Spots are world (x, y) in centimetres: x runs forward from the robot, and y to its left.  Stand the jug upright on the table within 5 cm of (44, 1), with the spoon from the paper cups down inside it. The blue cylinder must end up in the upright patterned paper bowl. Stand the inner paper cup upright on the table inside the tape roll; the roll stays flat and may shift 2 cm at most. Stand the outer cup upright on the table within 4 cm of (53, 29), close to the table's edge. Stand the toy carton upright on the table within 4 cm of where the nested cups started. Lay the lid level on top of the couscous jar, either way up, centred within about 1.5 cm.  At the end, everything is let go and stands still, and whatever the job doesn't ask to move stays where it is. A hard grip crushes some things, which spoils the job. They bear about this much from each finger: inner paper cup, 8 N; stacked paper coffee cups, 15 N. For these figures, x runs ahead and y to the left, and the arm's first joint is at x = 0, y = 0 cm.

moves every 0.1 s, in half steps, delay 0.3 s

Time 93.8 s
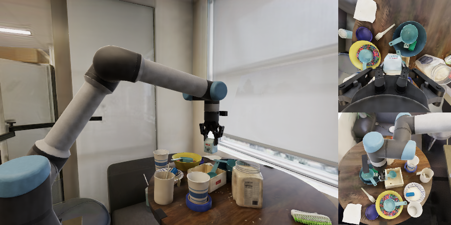C504 R551557453498600500565501424048

R514454353
R514454353
R514456351
R512454350
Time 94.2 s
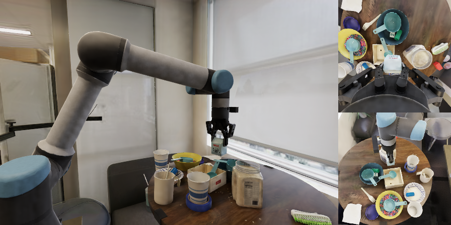C504 R553550423499600500565501424048

R512456350
R511466364
R510476376
R507508406
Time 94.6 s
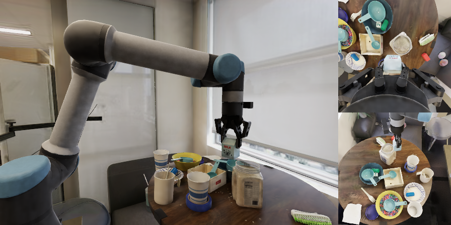C504 R556544400499600500565501424048

R505534424
R502580458
R502606476
R501634494
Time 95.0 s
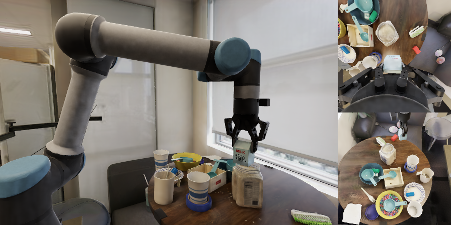C504 R557543379499600500565501424048

R502642498
R502642500
R502634500
R502604500
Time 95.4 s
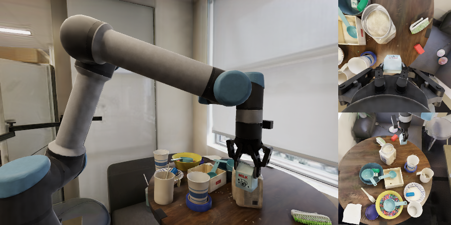C504 R558563375499600500565501424048

R500578500
R502546500
R502532500
R502514500
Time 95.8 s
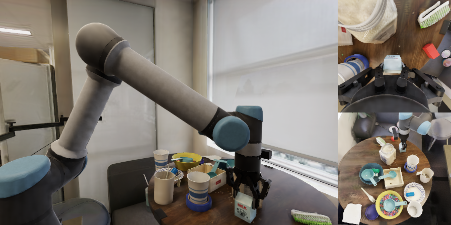C504 R558586375499600500565501424048

R502504500
hold
hold
hold
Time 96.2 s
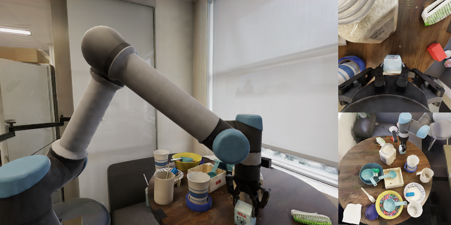C504 R558591375499600500565501424048

R502498500500498498514
R502496500500498498514
R500498500500500500514
R500496500500500500510
hold
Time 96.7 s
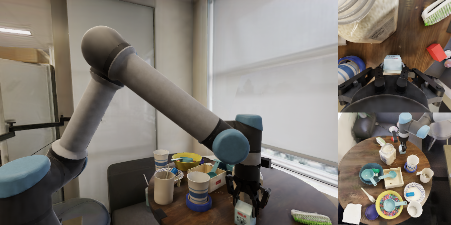C504 R558592375500600500566500424050

hold
hold
hold
R500486500
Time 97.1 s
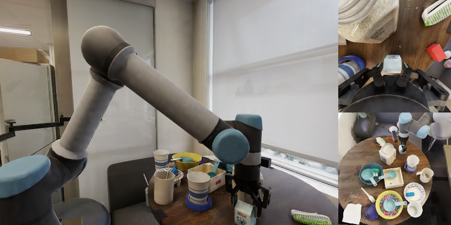C504 R558591375500600500566500425062

R500472500
R500436500
R502408500
R502372500
R502358500
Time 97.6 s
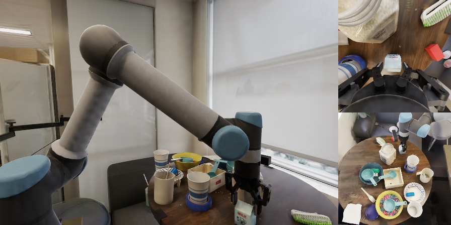C504 R557588375499600500566500425062

R501360508500500500463
R498376518500500500463
R494412546500500500465
R490436567500500498480
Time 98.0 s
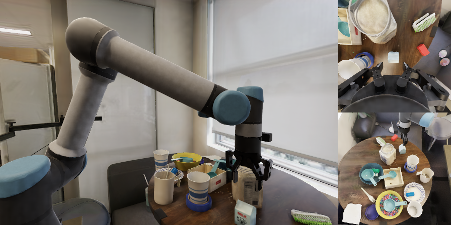C504 R557567375499600500566501425061

R484476603500500498495
R480496623
R476514644
R474522648
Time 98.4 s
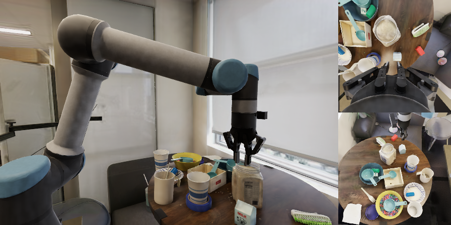C504 R556552383499600500566501425025

R476524650
R476526650
R476526650
R476528650
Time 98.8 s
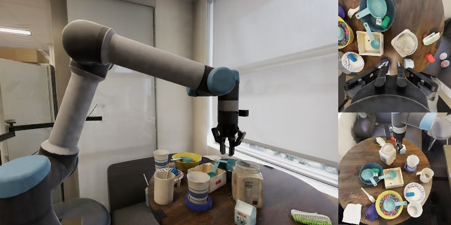C504 R552554408500600500566500424025

R476526648
R476526648
R476528650
R476528650
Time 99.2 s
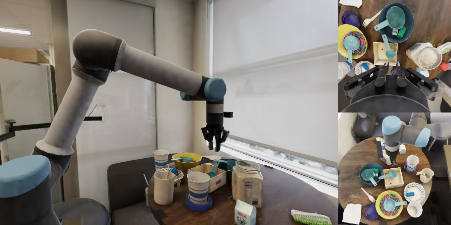C504 R547558438500600500566500424025

R474528650
R474528648
R474530648
R474530648
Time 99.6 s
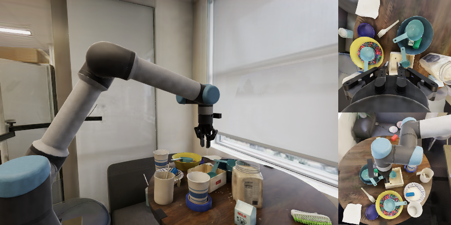C504 R542562464500600501566500424025

R472530650
R472530650
R475530638
R476530626
